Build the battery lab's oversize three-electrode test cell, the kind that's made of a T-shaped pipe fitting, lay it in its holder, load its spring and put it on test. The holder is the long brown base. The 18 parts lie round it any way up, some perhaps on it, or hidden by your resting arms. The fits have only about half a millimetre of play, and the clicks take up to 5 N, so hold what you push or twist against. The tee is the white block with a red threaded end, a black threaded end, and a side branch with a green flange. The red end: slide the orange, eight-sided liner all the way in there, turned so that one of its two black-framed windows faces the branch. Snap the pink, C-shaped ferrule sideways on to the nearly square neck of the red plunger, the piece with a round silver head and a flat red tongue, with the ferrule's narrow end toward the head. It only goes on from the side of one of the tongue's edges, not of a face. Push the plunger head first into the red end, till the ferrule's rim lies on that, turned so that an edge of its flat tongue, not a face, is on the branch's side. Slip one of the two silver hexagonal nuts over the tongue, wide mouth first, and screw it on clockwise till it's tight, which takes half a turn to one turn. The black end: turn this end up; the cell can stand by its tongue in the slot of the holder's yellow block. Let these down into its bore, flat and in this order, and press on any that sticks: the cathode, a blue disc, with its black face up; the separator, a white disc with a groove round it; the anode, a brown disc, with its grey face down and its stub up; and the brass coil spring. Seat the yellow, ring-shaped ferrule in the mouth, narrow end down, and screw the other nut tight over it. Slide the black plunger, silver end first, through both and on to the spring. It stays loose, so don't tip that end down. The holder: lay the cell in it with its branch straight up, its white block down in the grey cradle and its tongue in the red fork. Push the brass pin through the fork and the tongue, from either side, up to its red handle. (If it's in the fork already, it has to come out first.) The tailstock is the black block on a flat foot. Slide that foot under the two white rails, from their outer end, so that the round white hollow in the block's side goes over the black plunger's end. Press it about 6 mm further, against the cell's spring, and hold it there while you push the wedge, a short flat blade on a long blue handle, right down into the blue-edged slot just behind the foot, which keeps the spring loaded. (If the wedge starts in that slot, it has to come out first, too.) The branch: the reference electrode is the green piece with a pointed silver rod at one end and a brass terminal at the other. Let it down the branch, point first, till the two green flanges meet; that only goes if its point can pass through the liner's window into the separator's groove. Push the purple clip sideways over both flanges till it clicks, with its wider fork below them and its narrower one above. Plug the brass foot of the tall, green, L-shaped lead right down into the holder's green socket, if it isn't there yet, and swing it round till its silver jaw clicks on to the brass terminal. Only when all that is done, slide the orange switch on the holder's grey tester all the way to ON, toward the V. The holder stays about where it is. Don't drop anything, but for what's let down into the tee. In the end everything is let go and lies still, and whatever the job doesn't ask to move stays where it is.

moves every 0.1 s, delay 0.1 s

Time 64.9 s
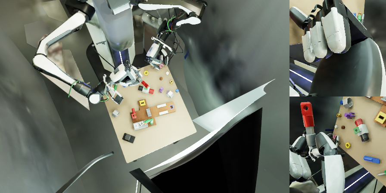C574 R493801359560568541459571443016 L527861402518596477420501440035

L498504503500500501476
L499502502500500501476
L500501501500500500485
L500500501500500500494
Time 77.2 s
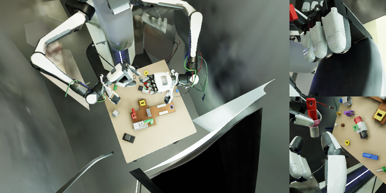C574 R488800358561569540459570441036 L501803355426536557439429466024

R506536504483498502506 L523507497
R511540506485497502505 L509502497
R509529505490497501505
R509530505490497502505 L498498500
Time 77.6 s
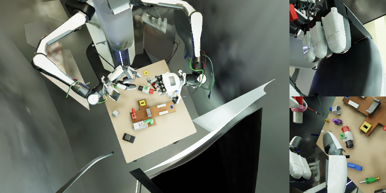C574 R489809358561575524461556427039 L510806355425537555439430464024

R511534505486497501500 L499498500
R508529505489498502500 L499498500
R509530506490498501500
R511533505486497500500
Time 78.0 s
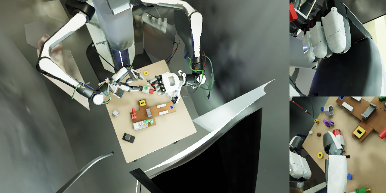C574 R493821359561579512463541417040 L509806355425537556439429465024

R508530504490498502500
R509530506490498502500
R510533506486497501500
R508530505489498501500
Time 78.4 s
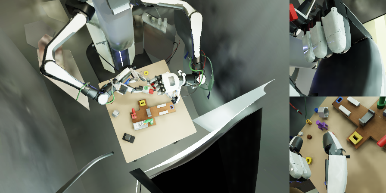C574 R497831360561579499466526410040 L509805355425537556439429465024

R508528506491498501500
R508527505490498501500
R507527504490498501500
R506519504493499501500
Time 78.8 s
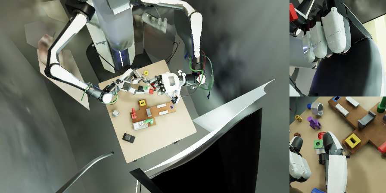C574 R500841362561578489468512406040 L509805355425537556439429465024

R504516503496499501500
R502514502497499501500
R501514502497500501500
R501512502
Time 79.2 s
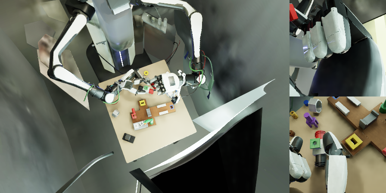C574 R501846362561578485469506405040 L509805355425537556439429465024

R501511502498499501500
R501511501
R501510501498500500500
R500510501498500501500
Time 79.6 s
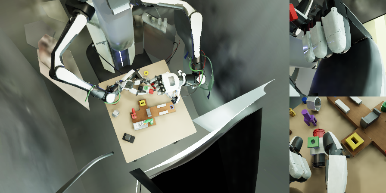C574 R502849363561577483469503405040 L509805355425537556439429465024

R500507501
R500504500
R499503500
R499502500
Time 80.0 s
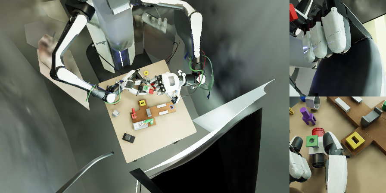C574 R502851363561577481469502405040 L509805355425537556439429465024

R499502501
R499502501
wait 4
R500507500
R500513500
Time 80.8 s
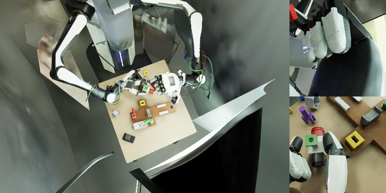C574 R502852363561577481469501405040 L509805355425537556439429465024

R500514500
R500511500
R501508501
R501508501
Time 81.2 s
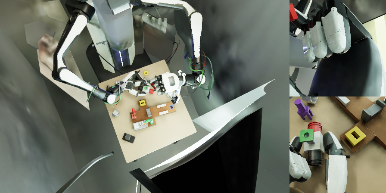C574 R502856363560577481469501405040 L509805355425537556439429465024

R501508500
R500506500
R500505500
R501506500
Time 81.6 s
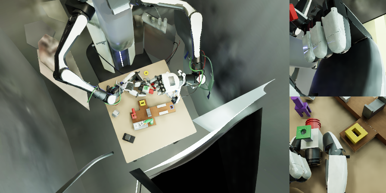C574 R502859363560577481469501405040 L509805355425537556439429465024

R501504500500500499476
R501502500500500499476
R500500501501500500485
R500500500500500500493
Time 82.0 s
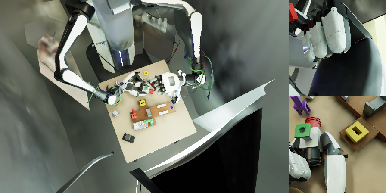C574 R502860363561577481469501405031 L509805355425537556439429465024

R500499500500500500493
R500499500500501500493
hold
hold
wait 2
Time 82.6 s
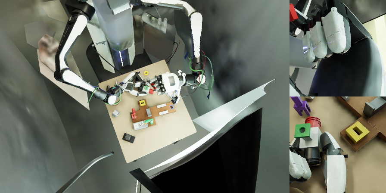C574 R502860363561577481469501405031 L509805355425537556439429465024

R498486500499500500490 L500507498502494498500
R497473499498500500490 L499513496504487495500
R488466494490500498490 L500519497505485493500
R481465489483501496490 L502518499506484493500
R473469487481502497490 L503518498506484494500
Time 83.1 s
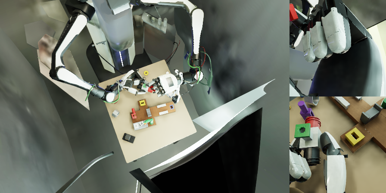C574 R500852363561575475469494405031 L507810352420539545442434453024

R471469486481502497490 L502518499506484493500
R471469486481502497490 L502519499506484493500
R471470486480502498490 L501518500506484493500
R472472487481503498490 L501518500506485494500
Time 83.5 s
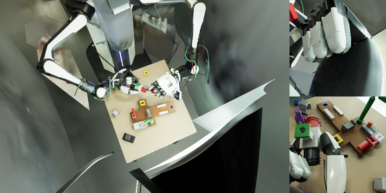C574 R490842359564563457468471410031 L508817350415544528449442436024

R476474489484503498490 L500516501506487495500
R480481491488502499490 L500513502505491496500
R488489494493501500490 L499513502505489495500
R495496496 L499514500505487494500
